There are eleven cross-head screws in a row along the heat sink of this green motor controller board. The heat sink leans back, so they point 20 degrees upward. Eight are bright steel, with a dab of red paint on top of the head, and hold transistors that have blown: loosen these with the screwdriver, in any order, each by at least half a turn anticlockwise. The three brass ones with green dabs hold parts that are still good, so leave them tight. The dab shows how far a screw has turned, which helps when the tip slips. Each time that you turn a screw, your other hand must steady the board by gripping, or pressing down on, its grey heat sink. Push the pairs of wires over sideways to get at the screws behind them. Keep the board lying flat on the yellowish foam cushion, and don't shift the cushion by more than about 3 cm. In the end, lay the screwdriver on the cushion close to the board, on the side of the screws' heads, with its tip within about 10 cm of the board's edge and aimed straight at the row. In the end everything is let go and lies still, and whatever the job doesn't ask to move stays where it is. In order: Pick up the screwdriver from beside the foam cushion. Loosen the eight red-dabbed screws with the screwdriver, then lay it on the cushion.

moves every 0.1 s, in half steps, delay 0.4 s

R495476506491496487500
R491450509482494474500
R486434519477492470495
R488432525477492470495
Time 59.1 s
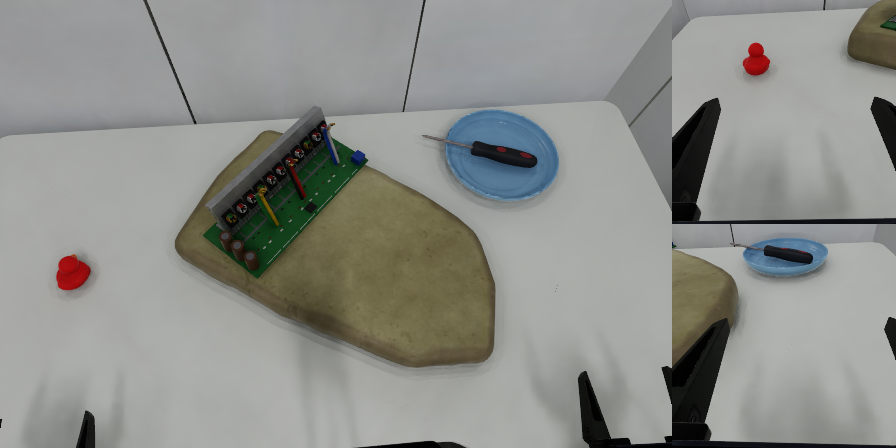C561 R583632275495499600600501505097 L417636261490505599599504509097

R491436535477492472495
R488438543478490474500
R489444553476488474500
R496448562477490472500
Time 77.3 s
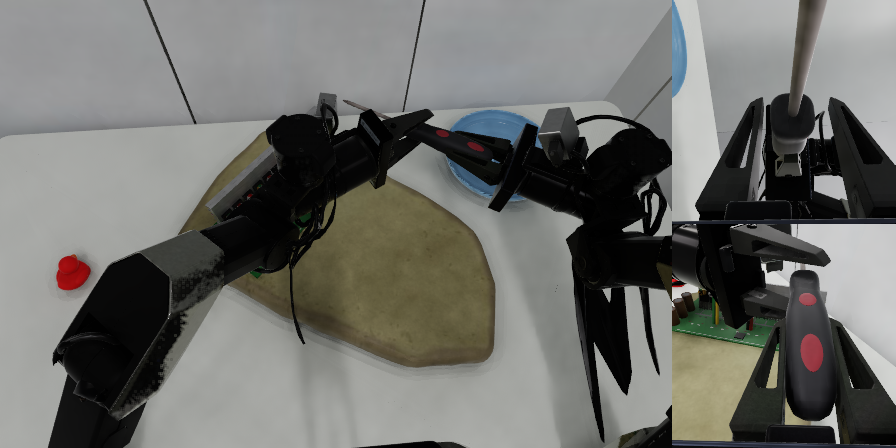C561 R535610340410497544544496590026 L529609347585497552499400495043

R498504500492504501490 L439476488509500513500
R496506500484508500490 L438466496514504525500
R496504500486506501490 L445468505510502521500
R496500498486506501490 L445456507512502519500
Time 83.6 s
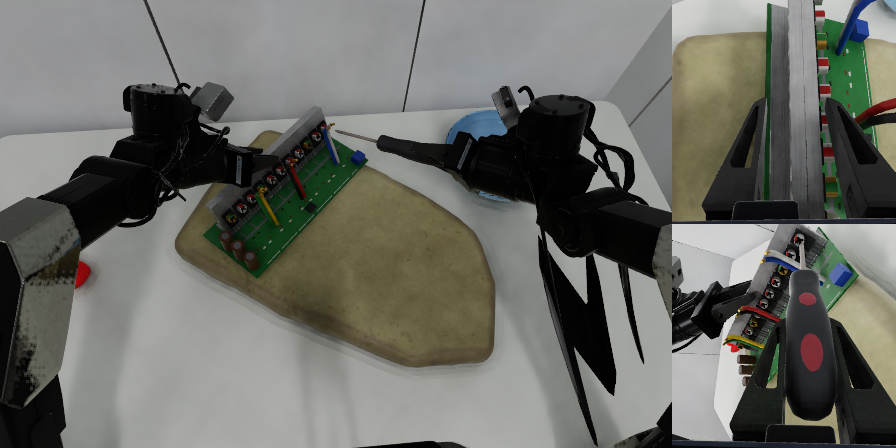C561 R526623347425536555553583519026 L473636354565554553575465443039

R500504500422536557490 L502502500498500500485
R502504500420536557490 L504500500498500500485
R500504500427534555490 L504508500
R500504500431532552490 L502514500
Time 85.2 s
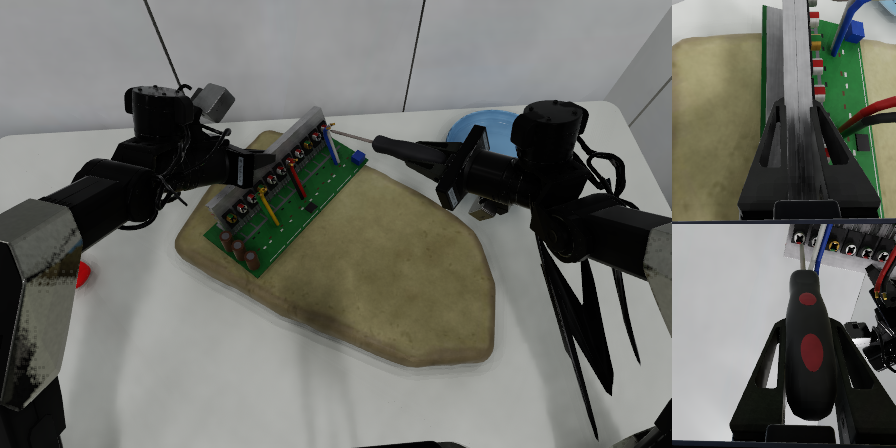C561 R525624347425535556447519417026 L474636354566553553574465443016

L500512500
L500512500
L500512500
L500510500
L500510500
L500510502
R498502504 L500510502
R495506506 L500510502
R491508509 L500510502
R487508509 L500510502
R483508510 L500510502
R481510510 L500510502
R487504507535484473490 L500508502
R492502501571466446490 L500508500
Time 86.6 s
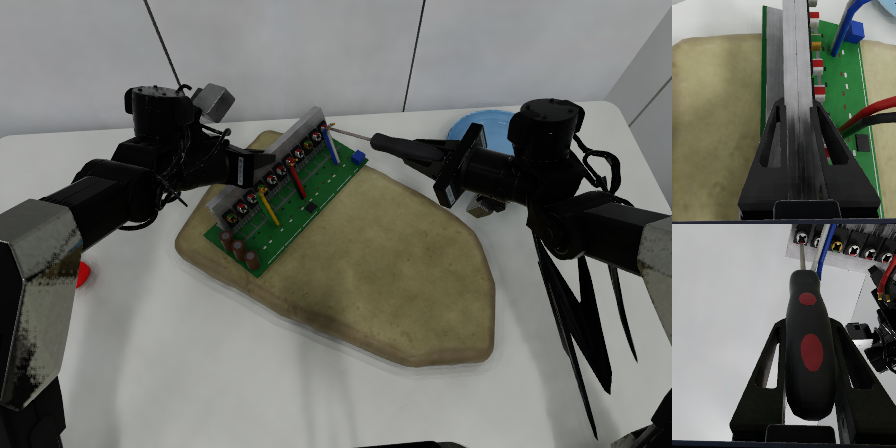C561 R524624349425534556447520417026 L474636354566553553574465443016

R494500499582460437490 L500510500
R496500500582460439490 L500508498
R496500500582460439490 L500508498
R496502500582460439490 L500508498
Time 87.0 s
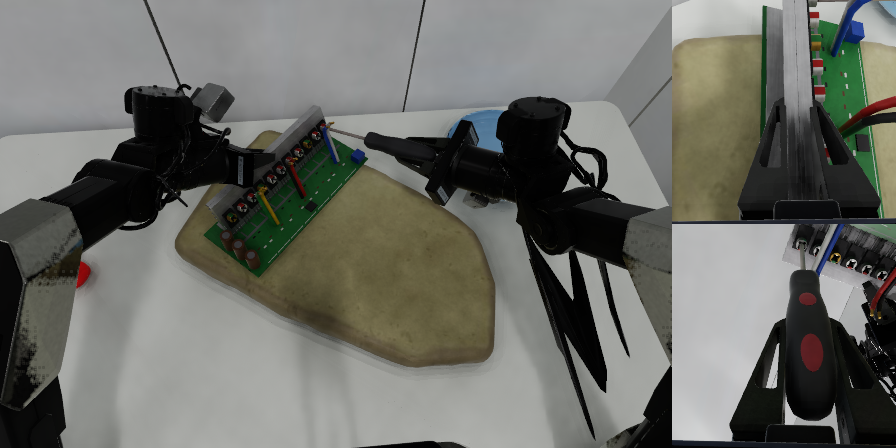C561 R522626350425535556458541419026 L474636354566552554575465443016

R496502500582460437490 L500508498
R496502500582460437490 L500508498
R496502500582460437490 L500508498
R496502500582460437490 L502508498
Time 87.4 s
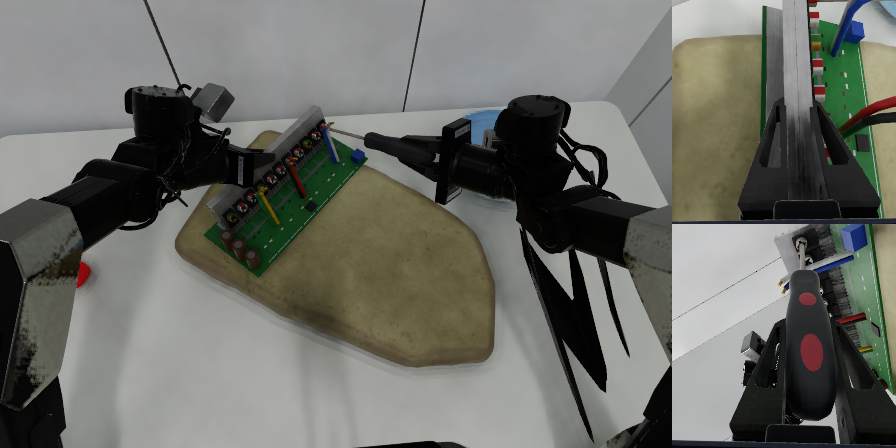C561 R522625350425535556509590457026 L474636354566552554575465444016

R496502500582460439490 L500508500
R496504500582462439490 L500506500
R498504500582462437490 L500506498
R498502500582462437490 L500506498
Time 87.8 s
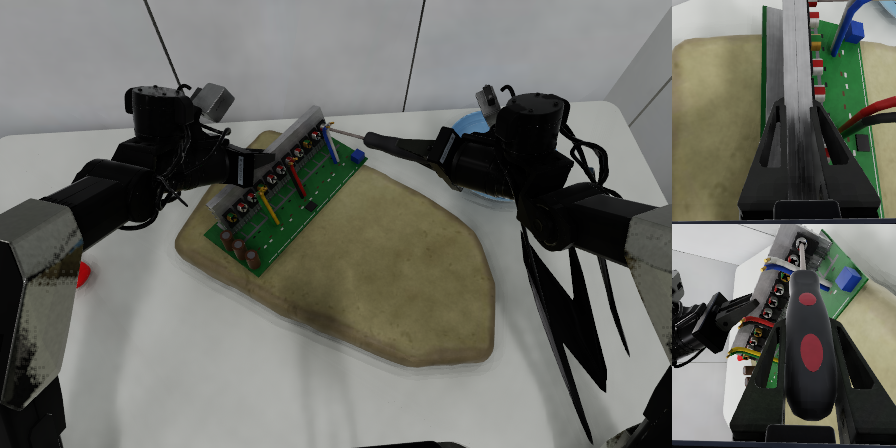C561 R522625350425535556555580523026 L474636354566552554575465444016

R498502500582462437490 L500508498
R498502500582462437490 L500506498
R498502502582462437490 L500506498
R498502502584462438490 L500506498
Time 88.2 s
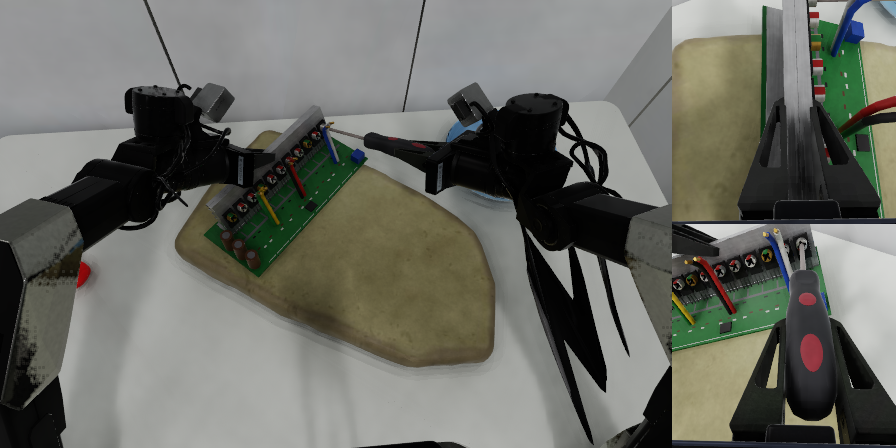C561 R522625350425536555564519575026 L474636354566552554575465443016

R498502502584462438490 L500508498
R498502502584462438490 L500508498
R498500502584462438490 L500506498
R498500502584464440490 L500506498
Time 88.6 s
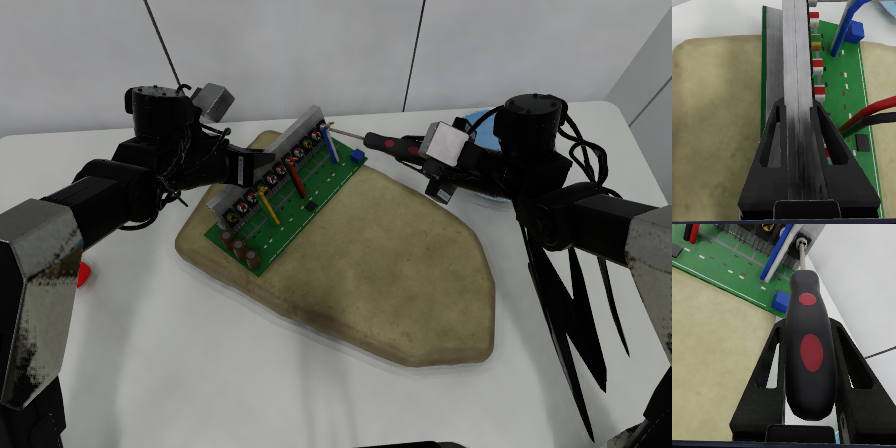C561 R522625350425536555531445578026 L474636354566552554575465443016

R498500502584462440490 L500508498
R498500502584462438490 L502508498
R498500502584462438490 L502506498
R498500500584462440490 L500506498
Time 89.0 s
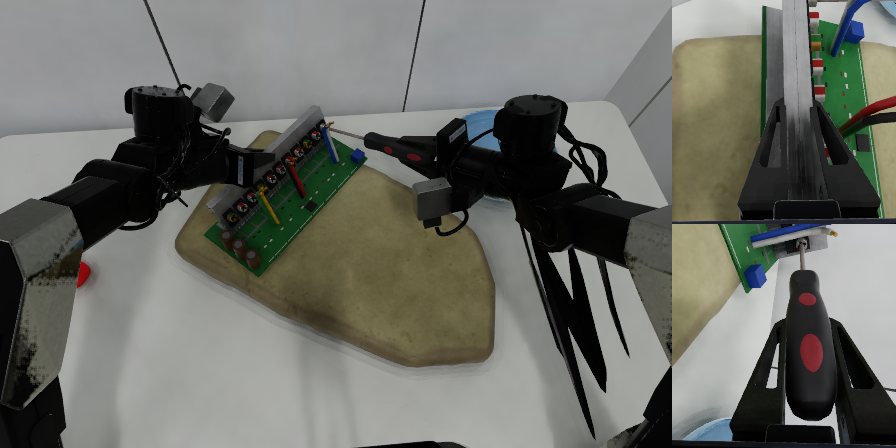C561 R522626350425536556478407531026 L474636354566552554575465443016

R507494493550478464490 L500508498
R517490486515494491490 L502508498
R524488482489506509490 L502508498
R524484478476510520490 L500508498
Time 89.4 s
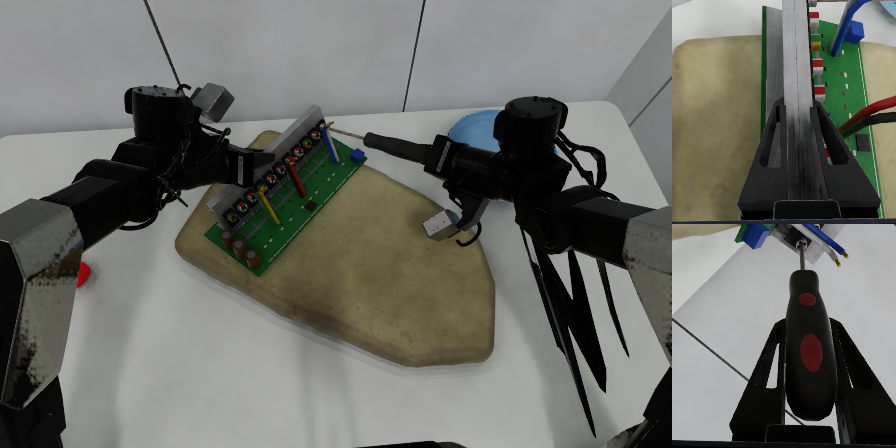C561 R522626350426536557439429464026 L474636354566552554575465443016

R524488480478510516490 L500508498
R522494482485506509490 L500508498
R520496484489504507490 L500508498
R517496486491504505490 L500508498
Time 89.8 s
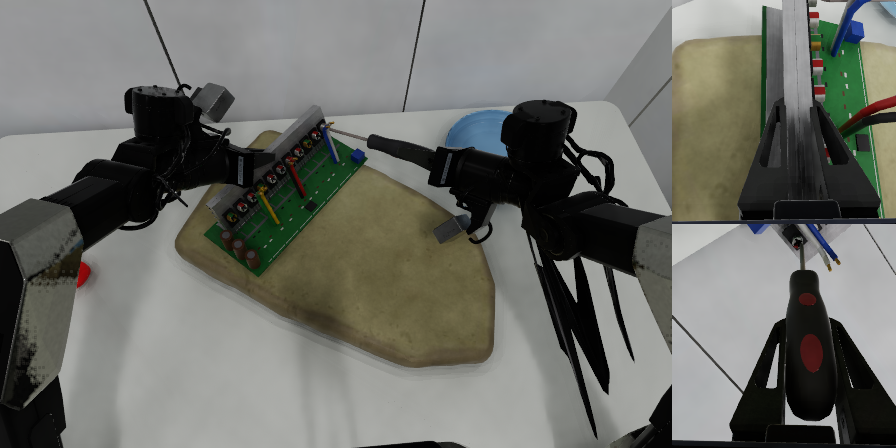C561 R523624348425534557437436456026 L474636354566552554574465443016

R515496487491504505490 L500508498
R513496487491502505490 L500508498
R515496487491502505490 L500506498
R513498489494502503490 L500506498
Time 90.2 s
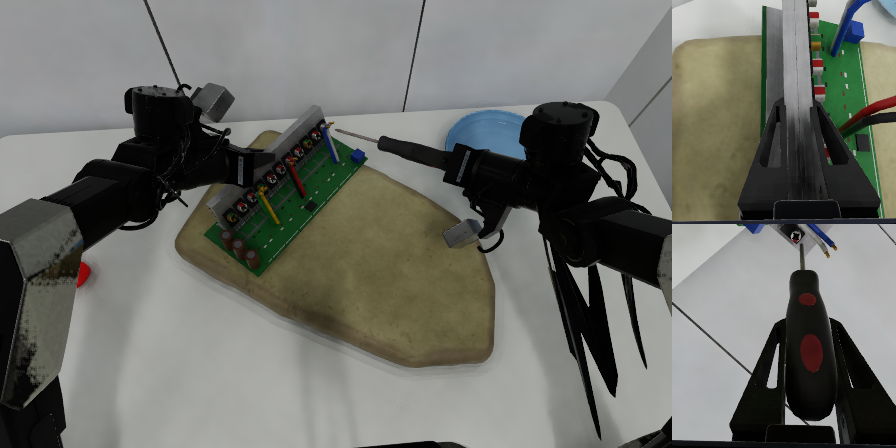C561 R527622346425535557440428465026 L474636354566552554574465443016

R509500493 L500506498
R503502494 L500506498
R502504496 L500508498
R502504496 L500506498
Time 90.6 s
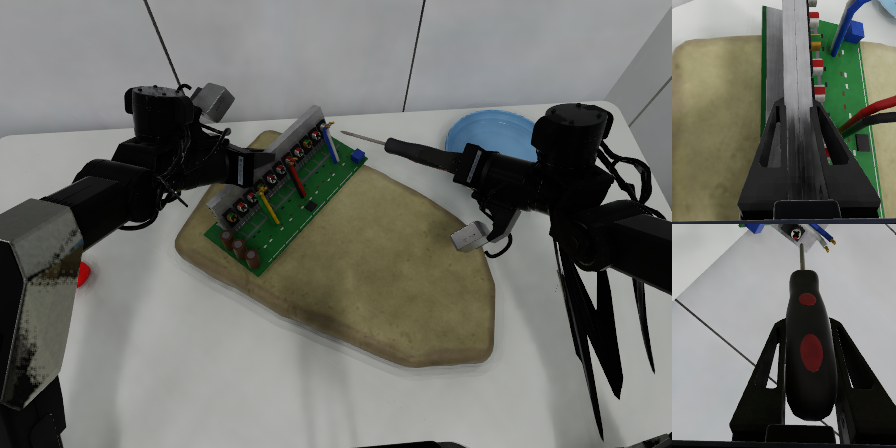C561 R529621344425535557442424470026 L474636354566552554574465443016

R502502496 L500506498
R502502496 L500506498
R502502496 L500506498
R502502496 L500506498
R502502496 L500506498
L500506498
L500508498
L500508498
L500506498
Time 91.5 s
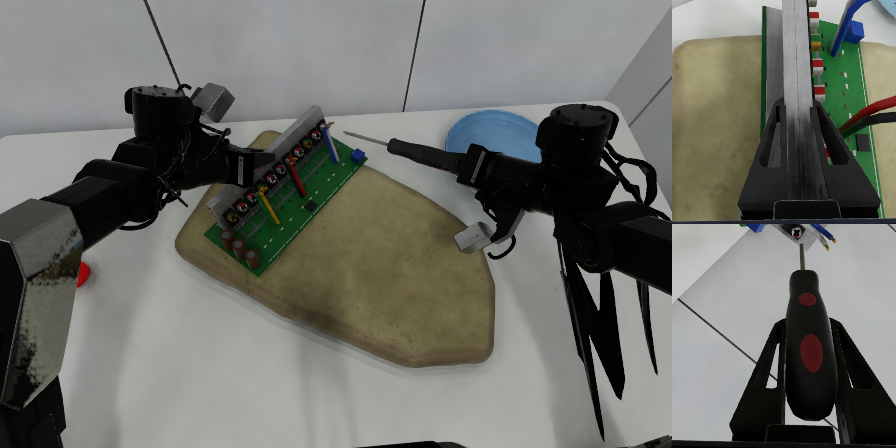C561 R530621343425535557442424470026 L474636354566552554574465443016

L500506498
R480500478493504505490 L500508498
R460500454487506509490 L500508498
R453498445491504507490 L500506498
R458500474487504513490 L500506498
R467508505478510518490 L500508498
R470514521474512518490 L500506498
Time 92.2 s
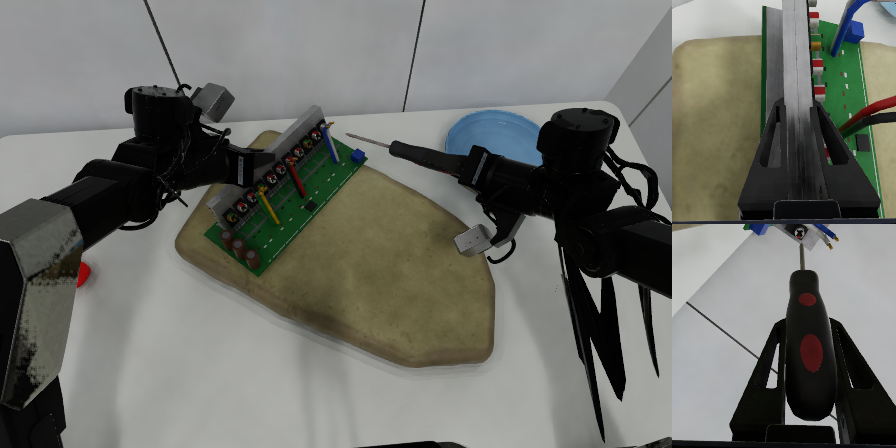C561 R529622341426535558444421476026 L474636354566552554574465443016

R468514523474512518490 L500508498
R486508525474512520490 L500506498
R504502526474512522490 L500506498
R515498528474514522490 L500508498
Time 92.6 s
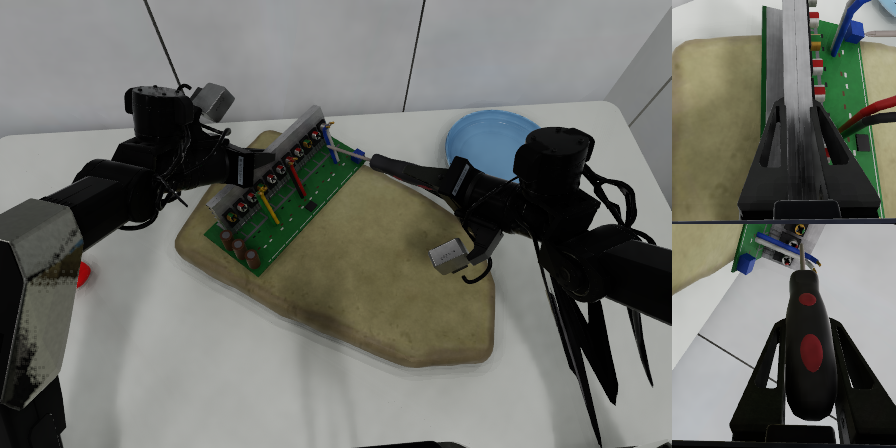C561 R523622337426535557452413491026 L474636354566552554574465443016

R519498528476514518490 L500508498
R514498519485508513490 L500506498
R503498506485508513490 L500506498
R496498496481510514490 L500508498
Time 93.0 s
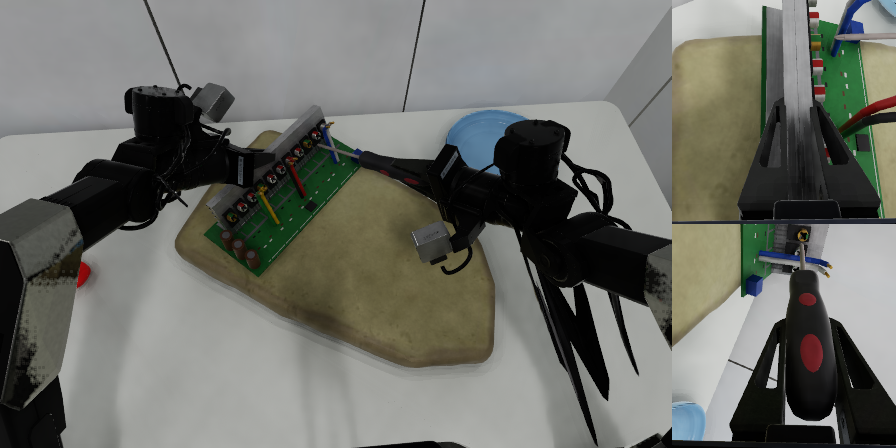C561 R520624341425536556465407513026 L474636354566552554574465443016

R495496491485508513490 L500506498
R496496496459522532490 L500506498
R498498500431534552490 L500506498
R498500500422538559490 L500506498
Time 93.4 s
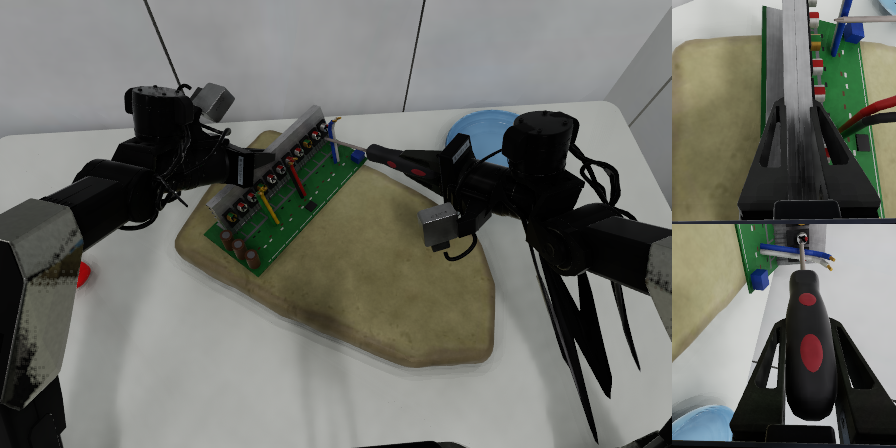C561 R522624343425536556477407529026 L474636354566552554574465443016

R498500500420538561490 L500506498
R496498500422538559490 L500506498
R498498502422538559490 L500508498
R496498502422536561490 L500508498
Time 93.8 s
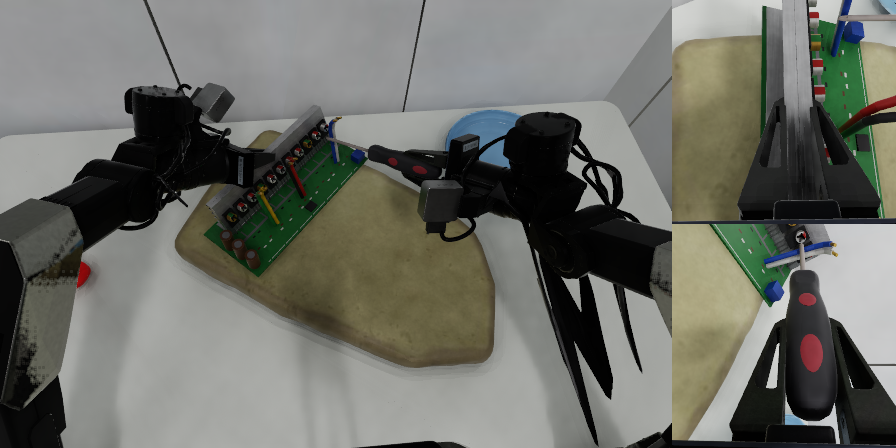C561 R523624343426536557511423563026 L474636354566552554574465443016

R496496502422538561490 L500508498
R498496502422538561490 L500506498
R498498502422538561490 L500506498
R498496502422536561490 L500506498
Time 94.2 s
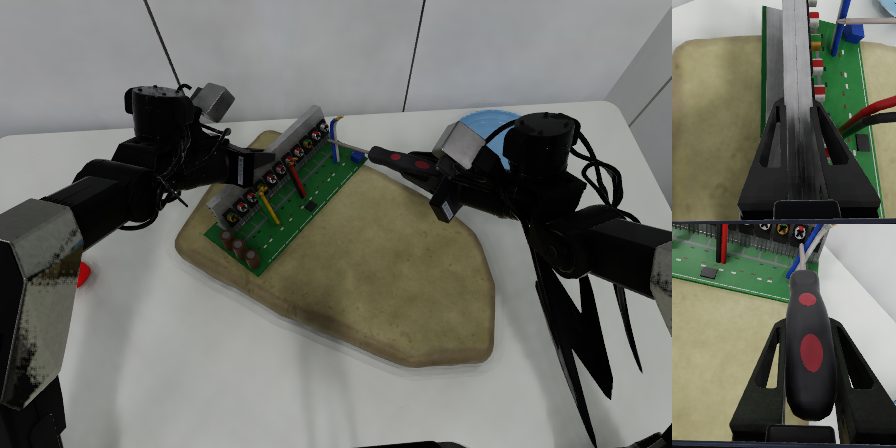C561 R523624343426537557555485582026 L474636354566552554574465443016

R496498502422536561490 L500506498
R498500502422536559490 L500508498
R498500502422538559490 L500508498
R496500502420538561490 L500508498
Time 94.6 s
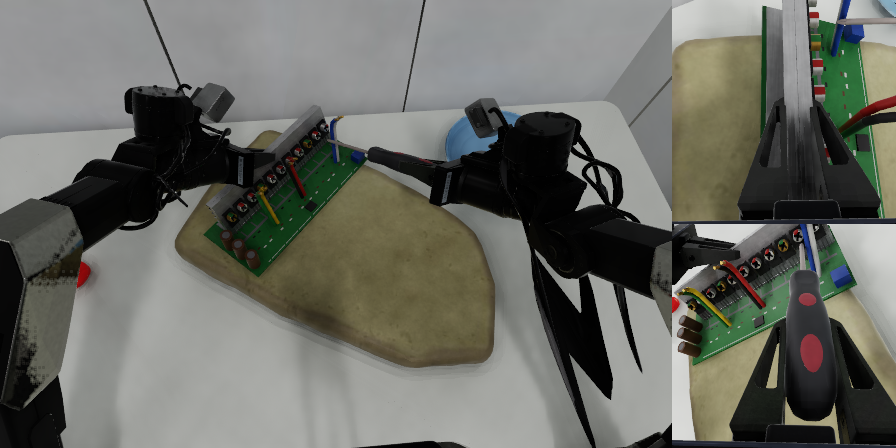C561 R523624343426536556565557550026 L474636354566552554574465443016

R496500502420538561490 L500506498
R498500502422538561490 L500508498
R500502502422538559490 L500508498
R500502502420538559490 L500506498
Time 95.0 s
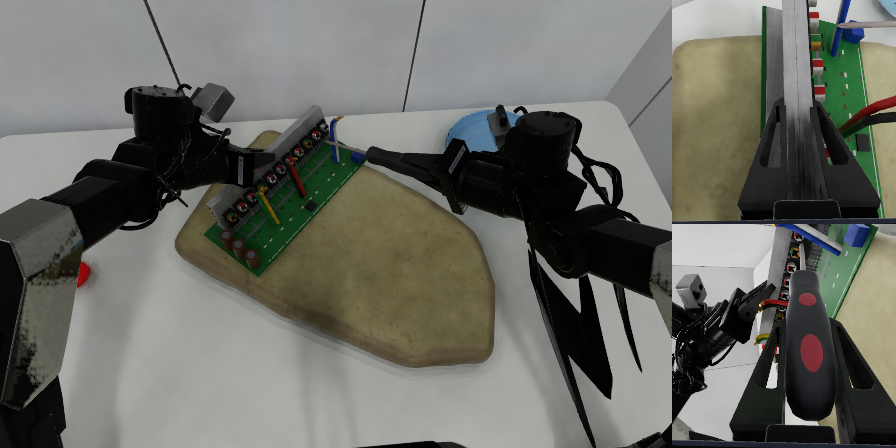C561 R522624342425536556541591496026 L474636354566552554574465443016

R498502502420538559490 L500508498
R493504505444528543490 L500508498
R491506507468516525490 L500508498
R491506509474512520490 L500506498
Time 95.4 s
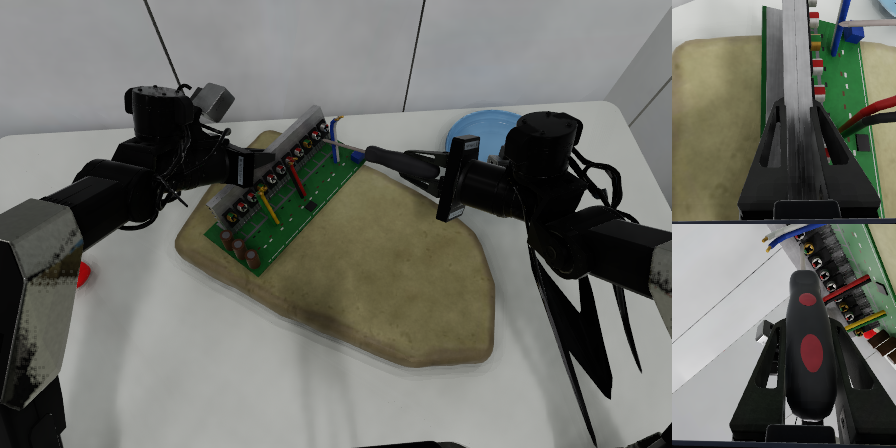C561 R522623342425535556483572432026 L474636354566552554574465443016

R491506507474514520490 L500506498
R491500507487508511490 L500506498
R494498503 L500508498
R496498502 L500506498
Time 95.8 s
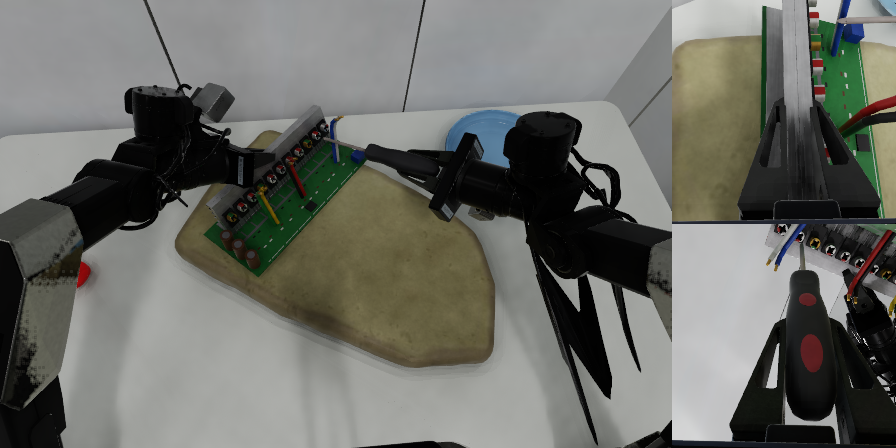C561 R522624343425535556454533418026 L474636354566552554574465443016

R496498502 L500506498
R496498502 L500508498
R496498502 L500508498
R496498502 L500508498
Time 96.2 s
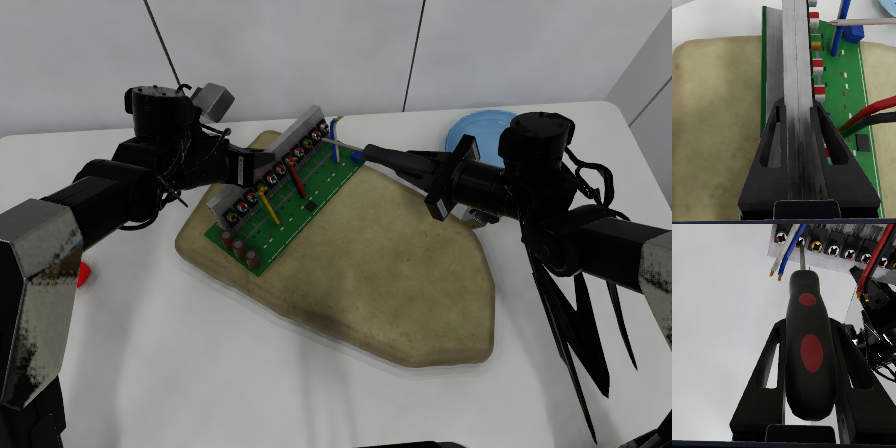C561 R521625344425535556448521418026 L474636354566552554574465443016

R496498502 L500508498
L500508498
L500506498
L500508498
L500508498
L500506498
R495502508 L500506498
R489506513 L500508498
R485508515 L500508498
R483512514 L500508498
R489508509535484473490 L502506498
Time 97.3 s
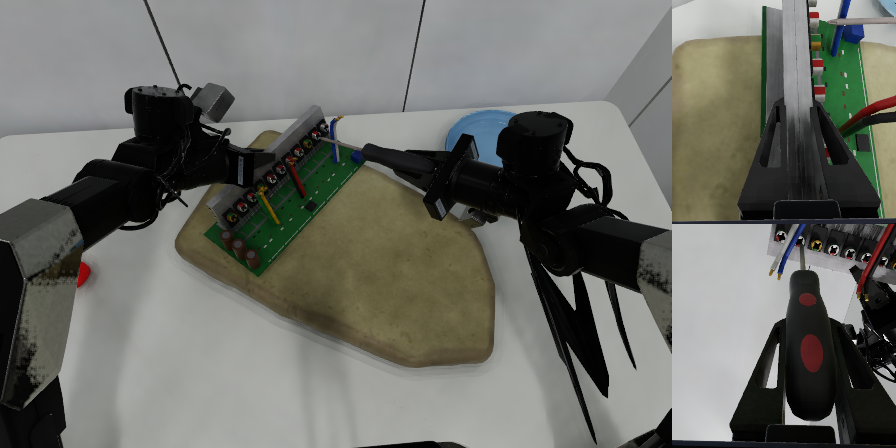C561 R521624344425535557448522418026 L474636354566552554574465443016

R491508505569466446490 L502508496
R494508503580462437490 L507506495
R496508504580462437490 L507506495
R496508504580462437490 L507506495
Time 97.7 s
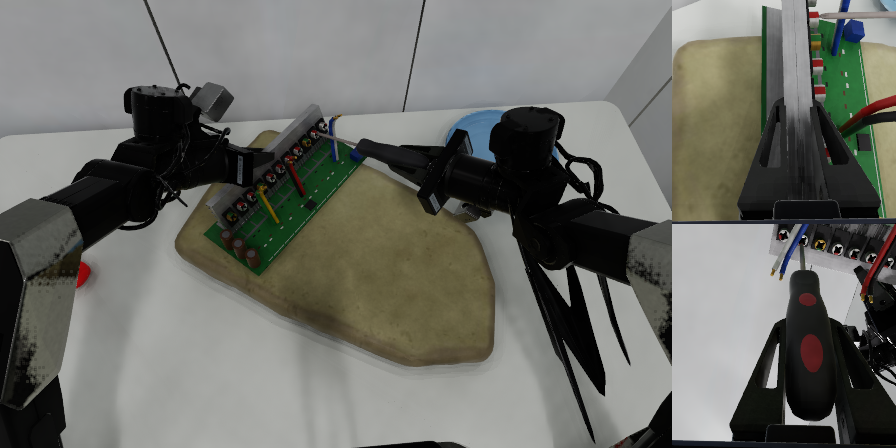C561 R519624346425534557451529418026 L473636355565552555575466443016

R498508504580462437490 L507506493
R498508504580460437490 L507506493
R498508502580462437490 L507506493
R498510502580462437490 L507506493
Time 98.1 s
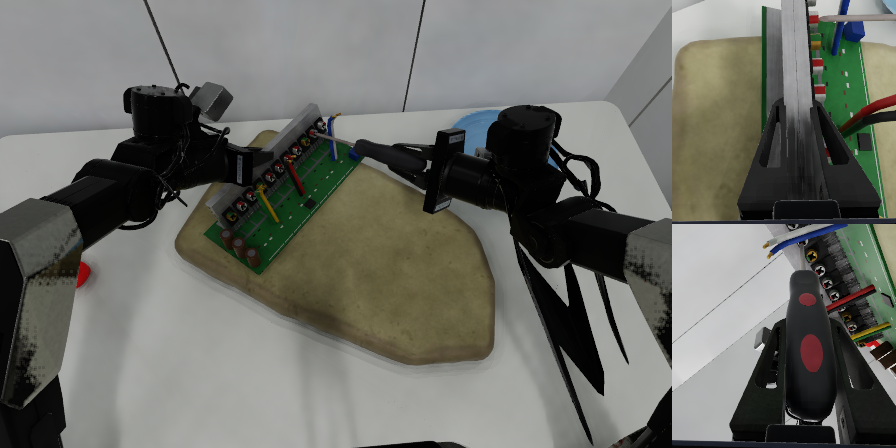C561 R518624346425534557491579440026 L473636355565552555575466444016

R498510502580462437490 L507506493
R500504500580460437490 L507506493
R502504500580462437490 L507506493
R502504500580462437490 L507506493
